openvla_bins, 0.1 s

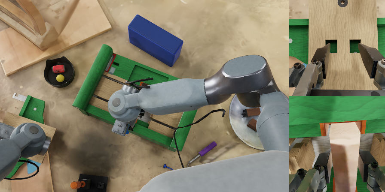R -34 54 1163, 8 8 99, -92 -37 10, 34. L -464 150 1107, -45 8 89, 33 -91 25, 43. Camera 1221, 0 -27 -96

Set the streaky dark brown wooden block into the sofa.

128 128 128 128 128 128 66 128 128 128 128 128 128 110
